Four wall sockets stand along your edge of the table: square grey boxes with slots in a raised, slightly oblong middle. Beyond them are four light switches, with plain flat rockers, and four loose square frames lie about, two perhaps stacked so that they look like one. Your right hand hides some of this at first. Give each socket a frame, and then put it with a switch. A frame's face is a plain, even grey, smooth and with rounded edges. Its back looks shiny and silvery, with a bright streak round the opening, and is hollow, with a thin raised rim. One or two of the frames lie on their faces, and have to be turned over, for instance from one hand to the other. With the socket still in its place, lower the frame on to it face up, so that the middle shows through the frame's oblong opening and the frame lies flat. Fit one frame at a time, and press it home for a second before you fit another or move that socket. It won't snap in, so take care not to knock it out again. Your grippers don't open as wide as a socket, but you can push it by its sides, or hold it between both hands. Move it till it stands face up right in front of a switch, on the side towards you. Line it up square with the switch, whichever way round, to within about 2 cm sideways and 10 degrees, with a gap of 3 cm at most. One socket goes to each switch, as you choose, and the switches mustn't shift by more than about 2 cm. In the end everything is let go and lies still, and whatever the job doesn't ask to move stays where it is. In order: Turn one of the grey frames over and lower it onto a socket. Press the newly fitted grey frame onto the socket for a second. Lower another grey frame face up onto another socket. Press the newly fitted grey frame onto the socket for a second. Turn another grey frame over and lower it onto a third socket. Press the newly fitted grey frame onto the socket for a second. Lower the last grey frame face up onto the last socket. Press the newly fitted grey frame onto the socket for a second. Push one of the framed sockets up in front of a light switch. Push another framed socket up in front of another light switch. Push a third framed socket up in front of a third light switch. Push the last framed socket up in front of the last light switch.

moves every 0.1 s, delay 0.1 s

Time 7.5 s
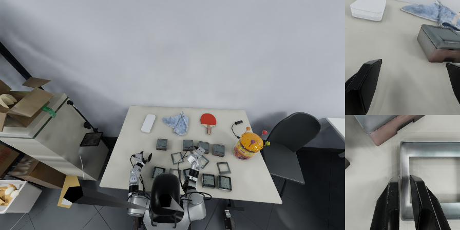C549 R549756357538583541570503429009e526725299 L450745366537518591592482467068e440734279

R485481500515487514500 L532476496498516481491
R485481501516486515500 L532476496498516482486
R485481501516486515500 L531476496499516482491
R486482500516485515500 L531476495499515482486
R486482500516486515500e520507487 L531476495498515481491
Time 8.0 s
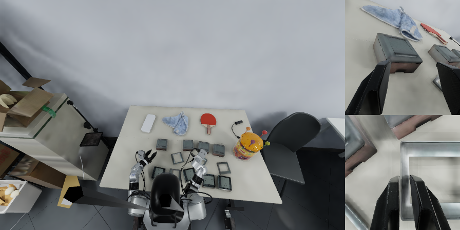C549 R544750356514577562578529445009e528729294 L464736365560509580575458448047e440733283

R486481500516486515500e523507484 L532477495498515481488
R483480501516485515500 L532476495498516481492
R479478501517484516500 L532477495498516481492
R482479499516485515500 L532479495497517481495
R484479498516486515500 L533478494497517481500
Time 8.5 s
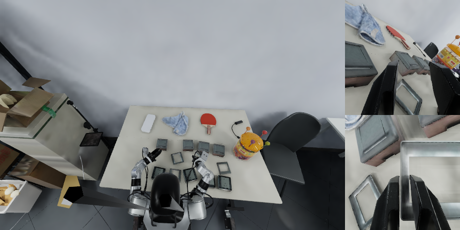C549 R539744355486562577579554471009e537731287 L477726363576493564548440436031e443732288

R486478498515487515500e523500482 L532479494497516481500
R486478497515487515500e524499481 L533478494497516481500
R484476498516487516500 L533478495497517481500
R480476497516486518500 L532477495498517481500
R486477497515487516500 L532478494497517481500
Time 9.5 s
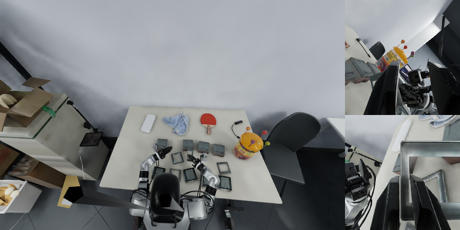C549 R525727352437511577550582529009e547730279 L496713360585464538499426433030e451729298

R486474494515489515500 L502496499
R485472493515489514500 L501497499
R484469493515488514500 L501498499
R481465491514488514500
R480465491513490513500
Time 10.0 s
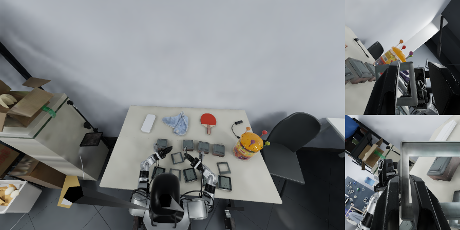C549 R518717349424483562525581553009e547730280 L497712360585463537497426433029e451729299

R484469492510492511500
R486471492509494509500
R489475493506496506500
R489477493505497505500
R491480495504498504500
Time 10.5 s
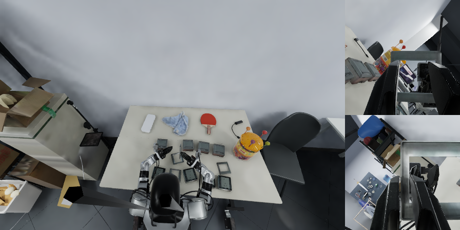C549 R510707346420468551510576564009e544730283 L497712360585463537497426433029e452729299

R494482496504499504500
R496484497504499504500
R498486497503499504500
R498487497503499504500
R497487497503499504500
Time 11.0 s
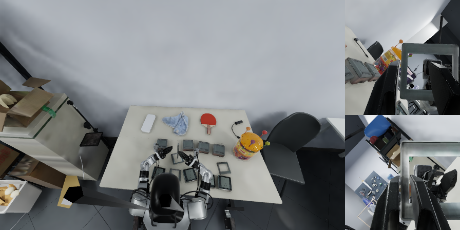C549 R507702345420464548507574566009e542730285 L497712359585463537497426432029e452729299

R497486497503499503500
R499489498502500503500
R501492498502500503500
R502493499502501503500
R503494499
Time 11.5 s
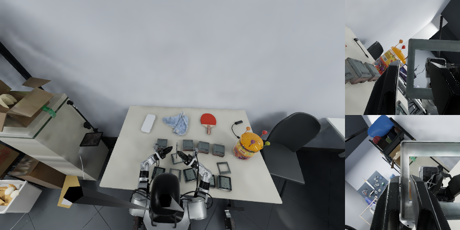C549 R505700344420462546505574568009e541731285 L497712359585463537497426432029e452729299

R503495499
R503495500
R503496500
R502497500
hold
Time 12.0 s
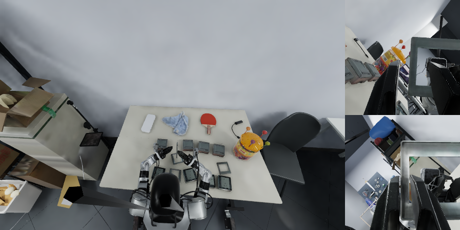C549 R506699344421461547504573568009e541731285 L497712359585463537497426432029e452729299

hold
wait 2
L507499499
L512499498501499499500
L514499497
L511501499
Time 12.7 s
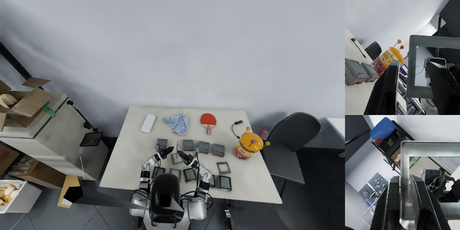C549 R506698344421460546504573569009e541731285 L500711359585461536496427432029e453730298

L510502500
L509502500
L509502500
L509501500
L509502500
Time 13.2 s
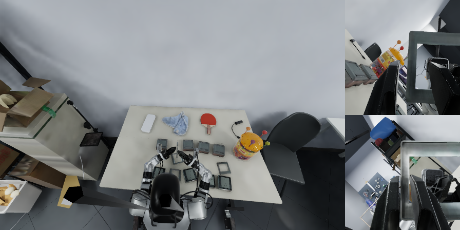C549 R506698344421460547504573569009e541731285 L503711358584461537496427432029e456730297

L506502501
L503501501
L502501501500500501478
L501502501500500501478
L501502501500500501489
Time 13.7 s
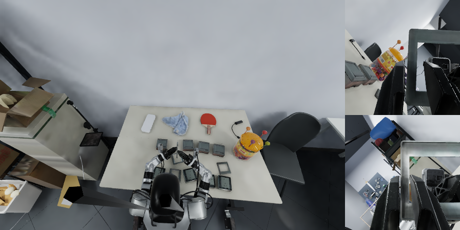C549 R506698344421460546503572569009e541731285 L505711358584461537497427432014e457730297

L501502499
L501501499
hold
hold
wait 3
R500500500500500499516
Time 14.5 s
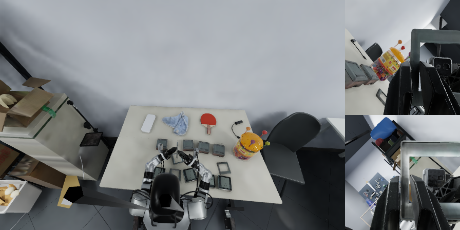C549 R506698344421460546503572569009e541731285 L505711358584461537497427431009e457730298

R500500500500500499516
R500500499500499500514
R500500499500499500505 L498500502
R506500498 L498500502
R511500499
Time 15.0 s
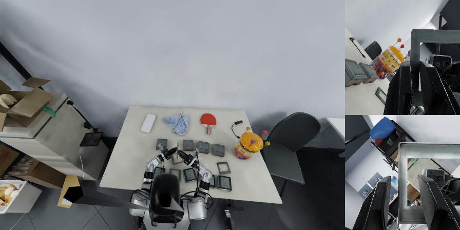C549 R506698344421461547504573569027e542730285 L506711358585462536496427431009e457730298

R522500499 L496501501
R529500499 L492501501
R535506498498503494500 L486502501500498505500
R537512498496507487500 L482504500500496509500
R536515497495509482494 L489504500500493515500
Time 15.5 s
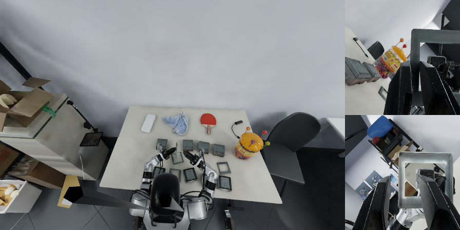C549 R517700344419466548510573568027e549727284 L503713358586465538501427431009e455730297

R534515497495509481494 L499505499500492518500
R532516498495509480500 L506505499501492520500
R533517499496509480500 L508508499501492522500
R533518499496510479509e523481483 L508510498500492523500
R534518499496510479509e522481482 L508511497499493523500
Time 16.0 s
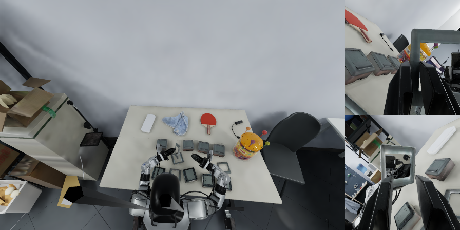C549 R530707342420495560539571558024e560721278 L503715358587489548529432432009e453731295

R534516499496510479512 L509511496498494523500
R533516500496510480507 L510512496497495524500
R535516499496510479510 L511511495497497524500
R536515500497511478507 L511513494496499524500
R537515500497511478509 L512516492496501524500
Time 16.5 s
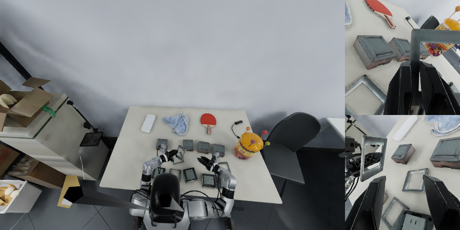C549 R544716341431524568566560546040e567714272 L507719357582520554555446436009e455730298

R538515500497511478506 L513516490495503523500
R539515500497511478505 L513517488495506523500
R539514499497511477500 L513518486495509522500
R539514499497511477500 L514521485495511522500e502485516
R540513499497511477500 L515521484496513521500e500484516
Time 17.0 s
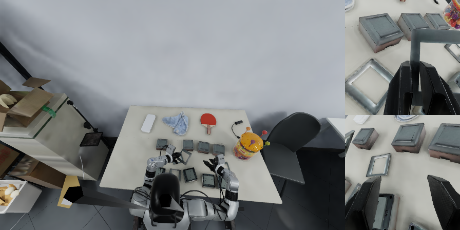C549 R557724339451548573586539532049e569709268 L513724353574548548566465433009e461725305

R540513500497511477500 L517520482497516519500
R540514499497511476500 L516519482497516518500
R540515499496511476500 L514519483499517517500
R540514498496511476500 L514518483499517516500e496480515
R529508499498508484500 L513518485501518515500e494478515
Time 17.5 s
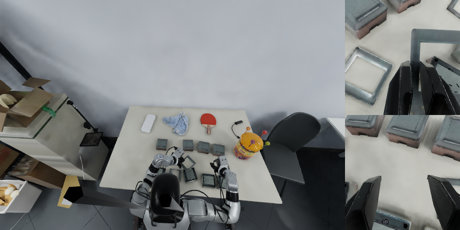C549 R571731338478564573598512518049e570706265 L520731345567567531555482419009e462718311

R518503499499505491500 L515517483501518513500
R511498499501503496500 L510512489501512508500
R509498499500502497500 L508510493502510507500
R508497499501502497500 L507507495503509506500
R508497500501502497500 L507506496504509507500
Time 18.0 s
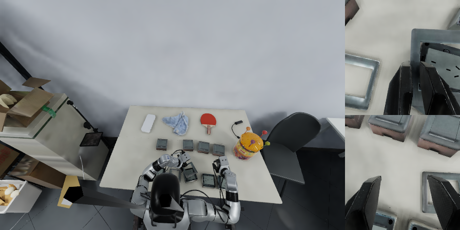C549 R575733338487568572599504514049e570706265 L525737338561577518536493407009e461711315

R507497500 L504504499502505504500e500487506
R504498500 L503502500502504503500e499486506
R503499500 L504502498500505502500
L506503497501505503500
L505502499502505503500
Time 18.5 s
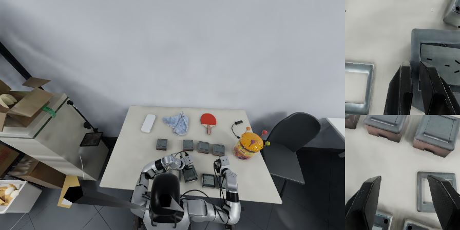C549 R577732338489567573599502513049e571705265 L527740335557581514525499403009e462706317

L505501500502504503500
L504500502502504502500
L503499504
L501497506
L501495507
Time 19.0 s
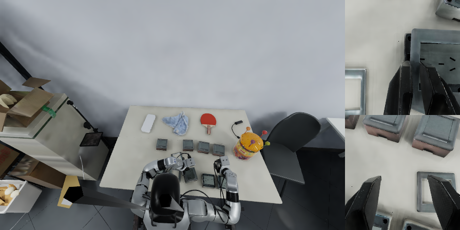C549 R577732338489567573599502513049e571705265 L529742332554584510517501401009e465704318

L501495507502497499500
L500495508502497499500
L500495507
L500495506
L500496505
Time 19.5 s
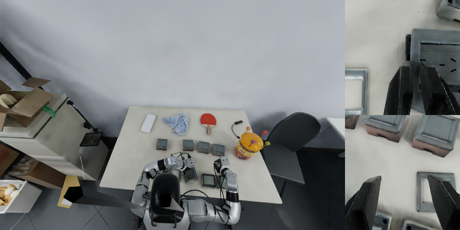C549 R577732338489567573599502513049e571705265 L529742333554583511518501402009e465704318

L500498503
hold
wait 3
L500504500
L501507500
L501510500
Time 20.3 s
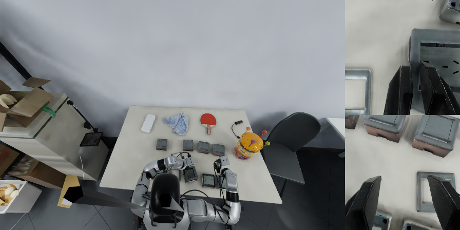C549 R577732338489567573599502513049e571705265 L529741334555583512519502402009e465704318

L500512499
L501509498
L501508498
L501509497
L500509497
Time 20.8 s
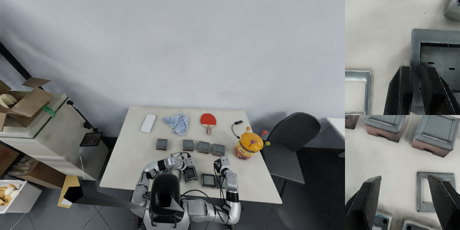C549 R577732338489567573599502513049e571705265 L529744335555583513520502402009e465705317

L500507497
L500504498
L500503498
L500503498
L500503498
L500503498
L500502498
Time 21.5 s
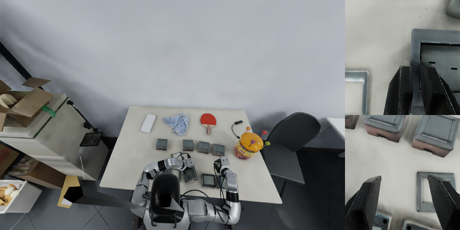C549 R577732338489567573599502513049e571705265 L529746335555583513520502402009e464706317

hold
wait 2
L500501498499500499500
L500501498
hold
hold
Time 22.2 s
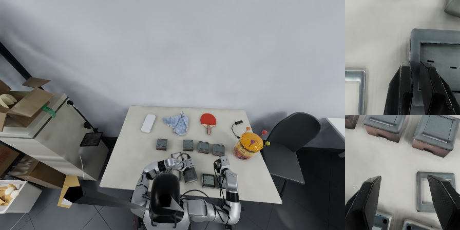C549 R577732338489567573599502513049e571705265 L529747334555583512519501402009e464706317

hold
hold
L500499501500500500506
L500499500500500500506
L500499500500499500505
hold
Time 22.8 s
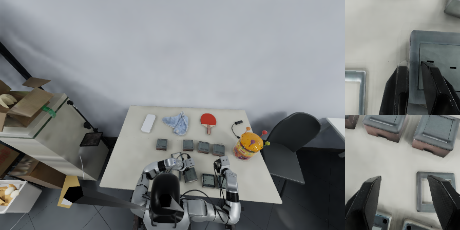C549 R577732338489567573599502513049e571705265 L529746334555583512519501402014e464706317

hold
hold
L501496496500501500520
L501492494500500500520
L502493487500500500528
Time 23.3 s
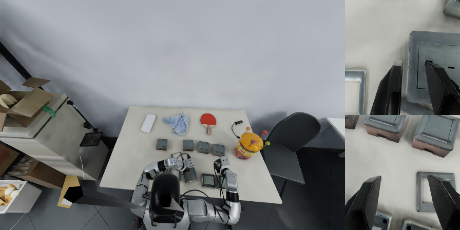C549 R577732338489567573599502513049e571705265 L529745334555583512520501402028e464707317

L503496482500500500518
L503499478500500500527
L502499481500500500518
L502499485500500500510
L501499492e499498501
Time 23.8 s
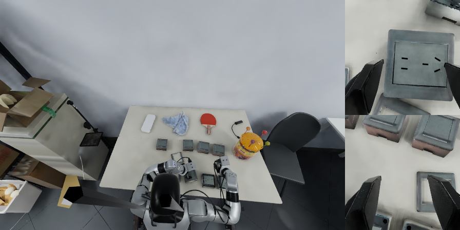C549 R577732338489567573599502513049e571705265 L530744326555583512520501402067e465710315

L500503495e496496503
L500507496
L501511495
L500508498
L499508500
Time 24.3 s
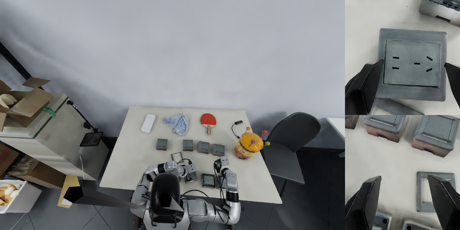C549 R577732338489567573599502513049e571705265 L531745324556582512519501402068e465710315

L499509501
L499509501
L498507501
L496507501
L496507501
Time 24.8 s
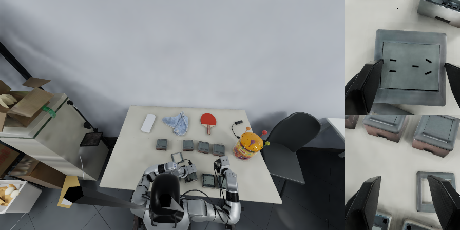C549 R577732338489567573599502513049e571705265 L531746324557581512519501402068e465711315

L496506501
L496506501
L496506501
L496506500
L496506501
L495506501
L495506501
L496506500
L496506500
L495506501
L495506501
L496506500
L496506500
L495506501
L495506501
R485503499499493499500 L496498500
R470506498497485497500 L496491500
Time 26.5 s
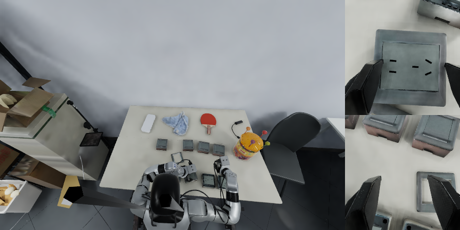C549 R577732338489567573599501513049e571705265 L532746324557581511519500402068e464711315

R459508497496479496494 L483486507501496502500
R456509497496478496494 L474482513501492498500
R471507498498486498500 L481486510501494497500
R476505499499488498495 L479490510501494497500e476493504
R478504499499489498500 L475492513501492497500e471491503
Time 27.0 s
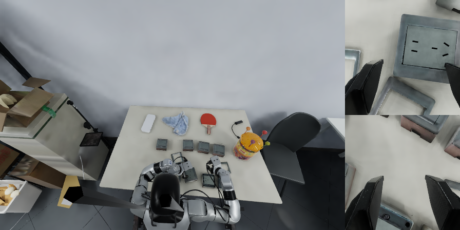C549 R563735337475572565593499537043e571704266 L523743328554582518527503404068e459710315

R473505498498486497500 L466493517501490497500
R480503499498490498500 L481494507500494497500
R480504499498490498500 L478493510501493497500
R478505498498489498500 L474492512502491497500
R473506497498487497500 L465492517502488497500
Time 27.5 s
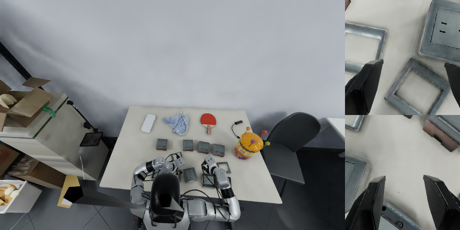C549 R554737337467574559586497551040e571703268 L511741335553581526539503408068e448708315

R481504498499490498500 L478492511502493496500
R481505498498490498493 L477492511502492496500e476493492
R479505499498489498493 L472492512502491496500e474492489
R473506499498486497500 L463493514502488497500
R481506497498490498500 L478494507501493497500
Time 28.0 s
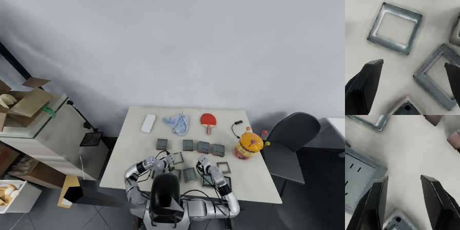C549 R544739337460576551576496565033e571702272 L496739342550579536554505416068e435707311

R481506497498490498500 L477491508503492497500
R479506497498489498500 L471492508503490496500
R474506498498487497500 L460492511503487496500
R481506497497491498500 L475491509503491497500
R481507496497490498500 L475490509504491497500
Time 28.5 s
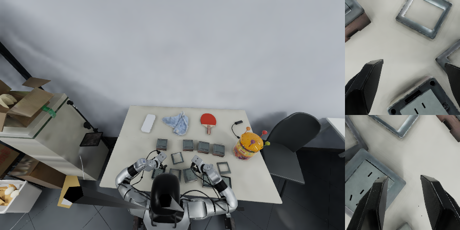C549 R535740336455579542564495577033e570702278 L482738345546577544566504425068e425705304

R478507496497489498500 L469491506503489497500
R473507497497487498500 L459491506503487497500
R480507497497490498500 L474489506504491497500
R482508497497490498495 L474489505504491497500
R480507498497489497495 L468490503504490497500
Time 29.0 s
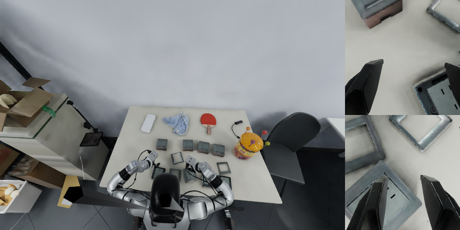C549 R526743335451582531550497586032e568703285 L469737347541575552576504435068e418702296

R473506498498487498500 L458490502504487497500
R481506497498491498500 L473488504505491497500
R482507497498491498500 L473487505506491497500
R479506499498489497500 L468488502505490497500
R475505499498487497500 L460489501505488498500
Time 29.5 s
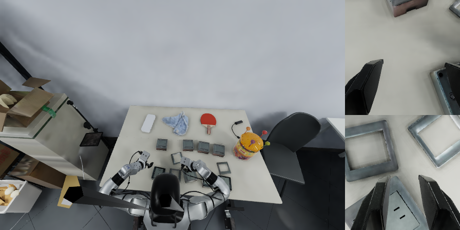C549 R518745335449584521536499593029e565704291 L454736346535573559585502448068e412697286

R482505498498491497500 L473484505506491498500e497488482
R485505498498492498500 L478483507507492497500e498494486
R485504499499493499500 L478486506506493498500
R485502501499493499500 L476489503504493500500
R487501501500494499500 L480486507505494500500
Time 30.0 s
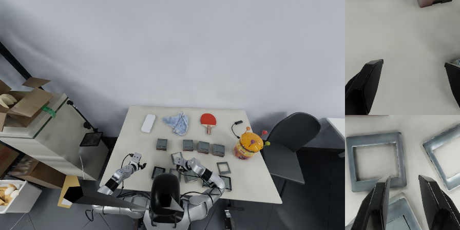C549 R510747334450586511524501597029e561704297 L443735344529571564591500459068e410692277

R489500501500495499500 L483490504504495500500
R490500501500495499500 L484493503503496501500
R491499501501496500500 L486495502502496501500
R491499502501496500500 L487495502502496501500
R491498501501496500500 L487497501501496501500
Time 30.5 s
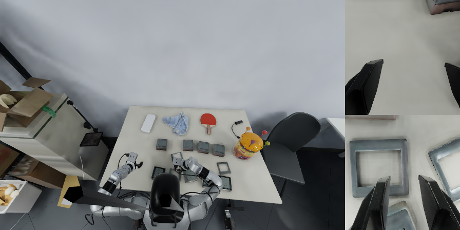C549 R507748334451587507518502598029e558705300 L438732345526569568593500465068e410692273

R490498501501496500500 L486497500501496501500
R493498502501497500500 L489497501501497501500
R494497502 L492498501
R495497503 L495498502
R495496502 L495499501
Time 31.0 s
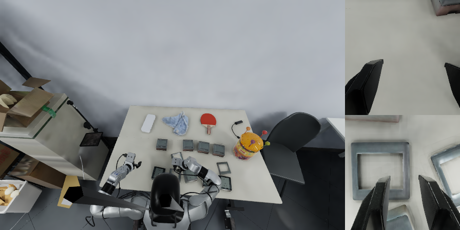C549 R506749334451587505515503599029e557705301 L435731345524568569595500467068e410693272

R496496502 L495499501
R496496502 L495499501
R497497502 L496499501
R498498501 L498500501
hold
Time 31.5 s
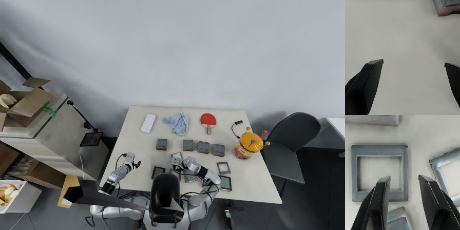C549 R505748334450587506514502599029e557704302 L434731345523568570595500468068e410693272

hold
hold
hold
R498509501
R497516502
R498520503500501500500
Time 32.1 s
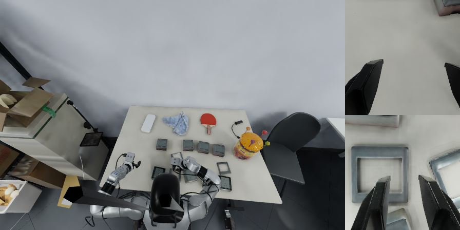C549 R504749334450587505513502599029e556705302 L434731345523568570595500468068e410693272

R501518503
R501515501
R501513500
R500511500
R500509500
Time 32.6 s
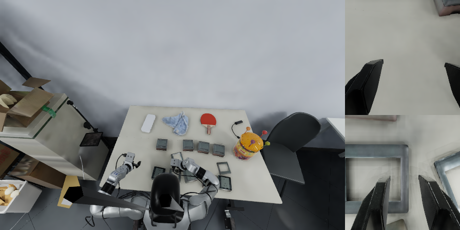C549 R504755335450587506514502599029e555708301 L434731345523568570595500468068e410693272

R501509500
R501510499
R501510499
R500507499
R501504499
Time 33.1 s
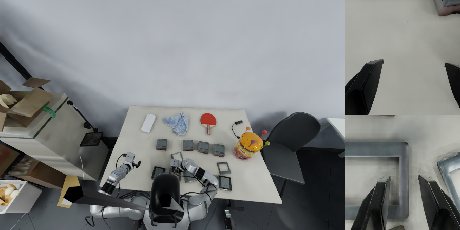C549 R504758335450587506514502599029e554710301 L434731345523568570595500468068e410693272

R501502498499501500478
R501502498499501500478
R501502498499501500488
R500502498
R500502499
